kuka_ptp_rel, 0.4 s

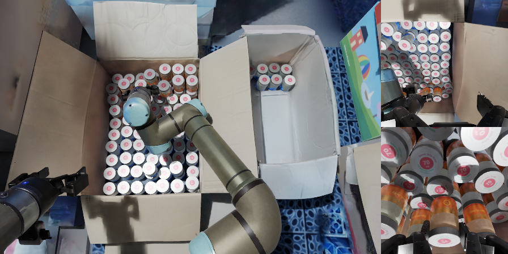R joints 123 -40 64 -151 -103 16, 730 263 141, 61 15 -78, -24 97 0, 46. L joints 73 -127 111 -102 -83 -15, 372 367 441, 48 -1 -88, -1 100 -1, 88. Camera 309 57 1073, 27 1 -96, 2 -100 -1

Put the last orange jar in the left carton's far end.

R: PTP_REL {A1 -0.02, A2 0.17, A3 0.01, A4 -0.19, A5 0.01, A6 -0.02}
R: GRIP(5.5)
